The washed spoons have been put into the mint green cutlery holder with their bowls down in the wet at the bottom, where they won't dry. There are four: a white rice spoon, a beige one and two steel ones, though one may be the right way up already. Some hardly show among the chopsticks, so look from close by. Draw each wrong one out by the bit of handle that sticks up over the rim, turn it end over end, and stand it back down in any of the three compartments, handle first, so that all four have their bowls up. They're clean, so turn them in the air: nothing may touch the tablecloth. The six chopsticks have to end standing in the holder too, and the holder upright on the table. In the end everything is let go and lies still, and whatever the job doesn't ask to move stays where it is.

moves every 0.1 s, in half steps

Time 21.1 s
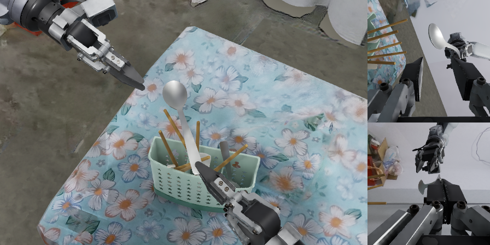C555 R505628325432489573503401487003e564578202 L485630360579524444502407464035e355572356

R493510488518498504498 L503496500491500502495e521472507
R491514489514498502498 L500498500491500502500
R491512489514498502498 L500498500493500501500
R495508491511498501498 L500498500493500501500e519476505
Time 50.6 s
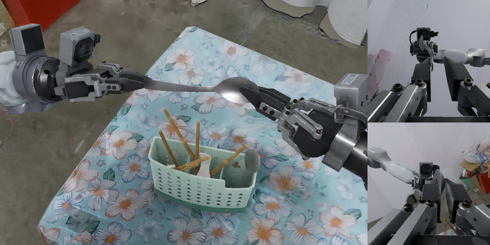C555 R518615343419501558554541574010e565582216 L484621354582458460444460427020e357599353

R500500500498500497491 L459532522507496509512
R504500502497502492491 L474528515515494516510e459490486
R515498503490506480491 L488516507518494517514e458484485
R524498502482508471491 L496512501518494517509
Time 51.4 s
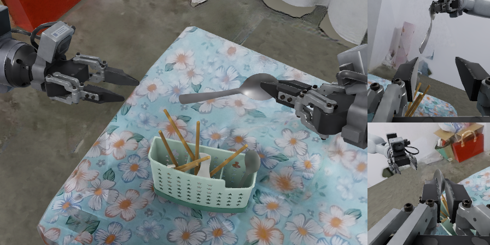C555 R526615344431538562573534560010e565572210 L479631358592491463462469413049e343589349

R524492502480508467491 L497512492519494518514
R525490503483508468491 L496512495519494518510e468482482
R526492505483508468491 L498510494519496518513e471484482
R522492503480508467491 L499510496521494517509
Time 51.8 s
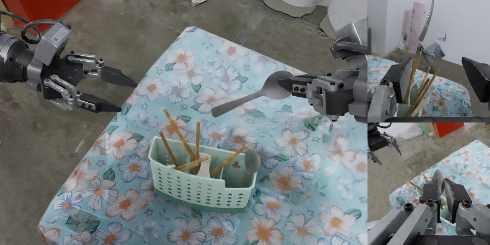C555 R531614344447561559583524551010e565564211 L479634358594510468470477407064e338585346

R524492504480508467491 L499510496521494517513
R524490504482508466491 L497512492519494518509
R531496501480508465491 L496512495520494520513
R535500496477510464491 L497510492520494520509
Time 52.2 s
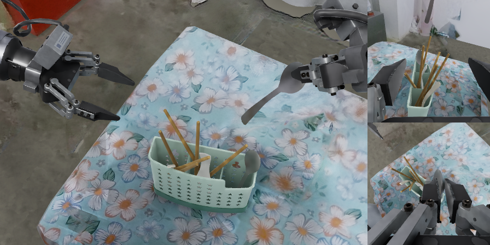C555 R535612346465578552589511543010e561545218 L478638358593528476478488403078e333581343

R530518497481510469491 L498510494519494518514
R525530496484508472491 L498512491519496518509
R508558494488504484491e477456536 L498510494515496516511
R495566496494502492491 L499504493511498511507
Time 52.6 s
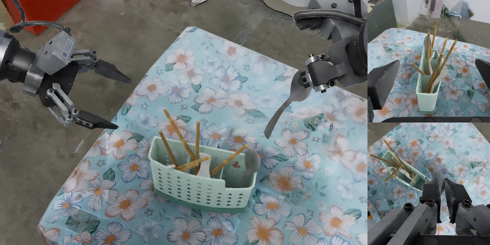C555 R538618346480587546592500539010e555529225 L478641358589542484483498401092e331579342

R495564494495502496491 L498504494509498508505
R489554496e490488523 L499502496
R490542500e486480524 L499500496
R496538495
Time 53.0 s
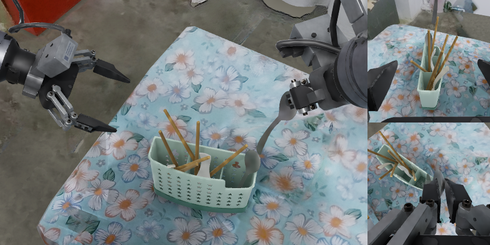C555 R536628346481587545592500539010e554528230 L478641357589544486484500401095e331578341

R499530496
R496526498e485480519
R498522497e479470522
R504518495
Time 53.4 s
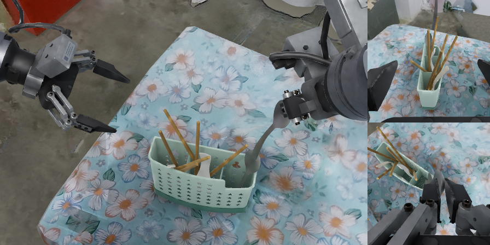C555 R535633346481587545592500539010e551525233 L478641357588544486484500401095e331578341

R504516495
R499516498e487484515
R496518498e482480519
R502510496
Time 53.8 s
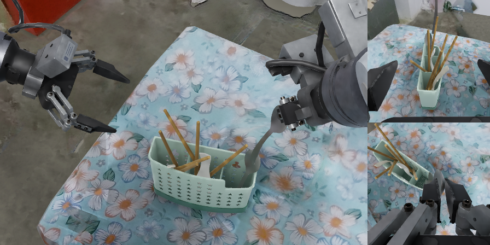C555 R534636346481587545592500539010e550523236 L478641357588544486484500401095e331578341

R505504496
hold
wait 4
R497518500
R493536498
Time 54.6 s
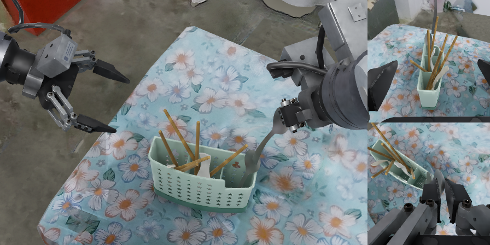C555 R535637346482587545592499538010e550524237 L478641357588544486484500401095e331578341

R485556494
R482564496
R480572497
R480574497
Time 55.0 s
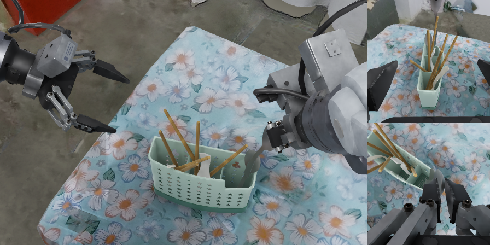C555 R532650346482588545592499538010e551529242 L478641357588544486484500401095e331578341

R485550497
R484550499
R484560502
R485556497e513540517
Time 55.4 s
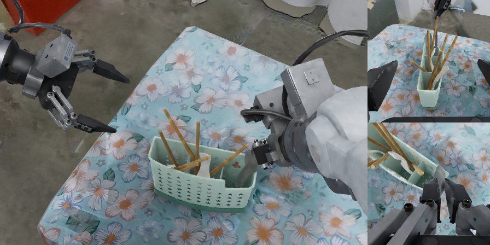C555 R529661346482588544592500538010e553534247 L478641357588544486484500401095e331578341

R493548498501500504491e519544505
R500542503503502508491
R502546496502502509491
R500530497
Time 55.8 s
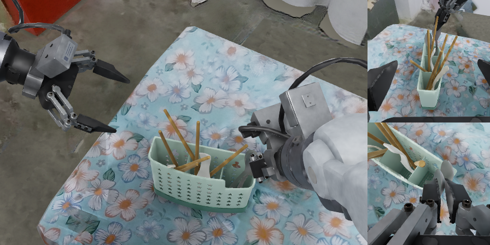C555 R528669346478586546592503538010e555541248 L478641357588544486484500401095e331578341

R505522496501500504491
R506520498502500506491
R508522497502502506491
R508520497502502506491
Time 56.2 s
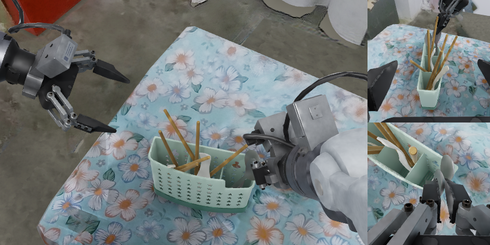C555 R529673345475585547592506538010e557545248 L478641357588544486484500401095e331578341

R505516496502500506491
R508516497
R508516497501500504491
R505514496e509520493
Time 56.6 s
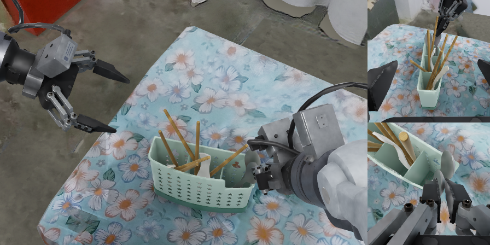C555 R530676345472583548592509539010e558547248 L478641357588544486484500401095e331578341

R506508498e508516491
hold
hold
hold
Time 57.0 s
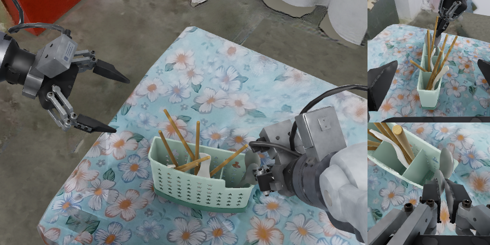C555 R530676345472583548592509538010e558549247 L478641357588544486484500401095e331578341

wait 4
R499500498498500501514
R499500498498500501511
R500500500501500502509
hold
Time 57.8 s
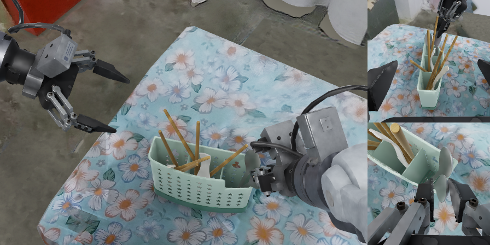C555 R530676345471583548592510538020e559549247 L478641357588544486484500401095e331578341

hold
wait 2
R505484494
R513470487
R524436479
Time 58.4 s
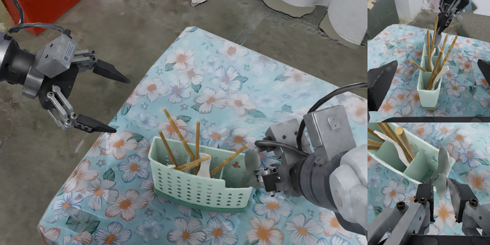C555 R532672343471583548592510538020e559547242 L478641357588544486484500401095e331578341

R529414472
R504400476509500498519e509472407
R476402478516498501519e512488397
R433406479522496503540
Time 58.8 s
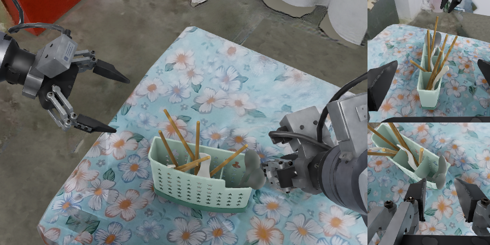C555 R532654338472580553592507539040e560542225 L478641357588544486484500401095e331578341

R419408484527494502532
R404410481528492504540
R408410480530494502535e503534406
R441446485517496502524e505530441
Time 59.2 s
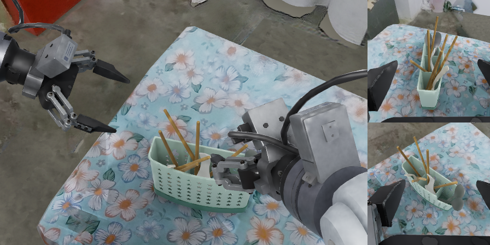C555 R517637335469568566590500543088e561544209 L478641357588544486484500401095e331578341

R472482494505498504511
R498498501
hold
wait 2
R501506504501492494493
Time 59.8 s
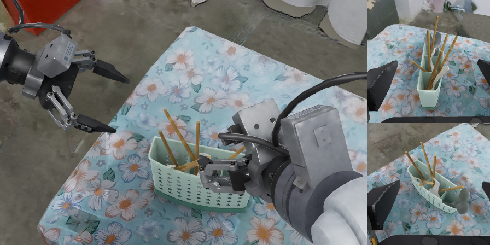C555 R515636335468567567590499544094e561545208 L478641357588544486484500401095e331578341

R501514507500486490493
R500528513498478484480
R499538516498470481484
R502540519498468478474
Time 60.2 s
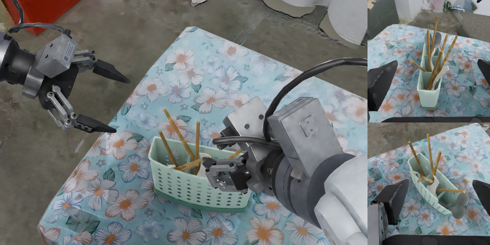C555 R515642337464571560580490559073e561543217 L478641357588544486484500401095e331578341

R505542519497468477482
R502540519497468477474e496498564
R502540519498468478482e496502561
R502538522498468478474
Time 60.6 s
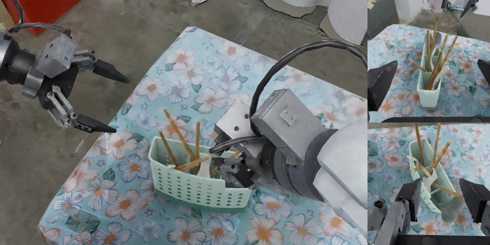C555 R515650341463578551561480576044e560541230 L478641357588544486484500401095e331578341

R502538522498468478482
R500538520498470478479
R498536517498474481487
R497528512497480487492
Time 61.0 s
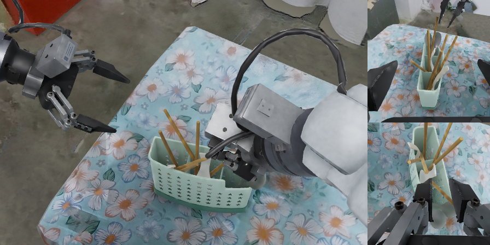C555 R515656345465583542541473587021e557540242 L478641357588544486484500401095e331578341

R497524510497486490500e495510529
R498520507498488491500e497512522
R492516506499490493500
R493514508501490494500
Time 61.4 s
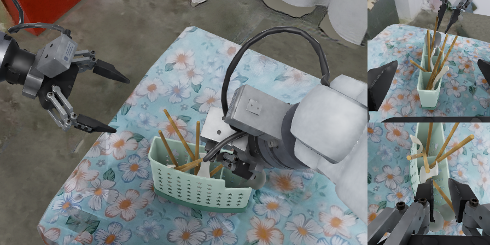C555 R514660346466586539532472590020e556541247 L478641357588544486484500401095e331578341

R493514508501490494500
R495514506499490493500
R494512505498492494500
R497508502
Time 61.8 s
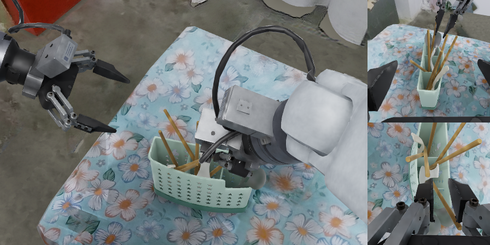C555 R513662347467587537527471592020e554541251 L478641357588544486484500401095e331578341

hold
hold
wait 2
R495516506
R491528512
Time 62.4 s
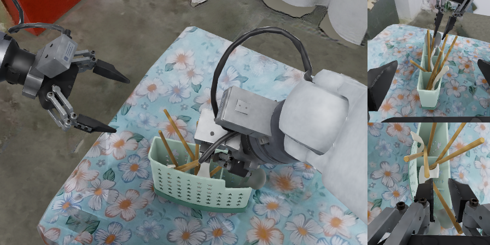C555 R513664348467587536526471592020e554542253 L478641357588544486484500401095e331578341

R493526511
R495520509
R494518512
R492516509
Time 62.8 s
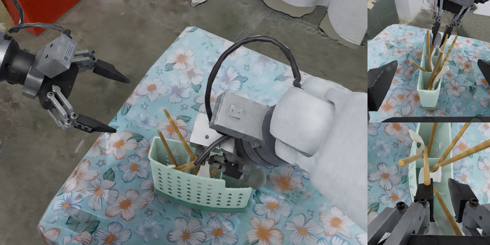C555 R511669350467587536526472592020e553545256 L478641357588544486484500401095e331578341

R493514508
R496510508
R496512508e502516503
R496510508e504516502
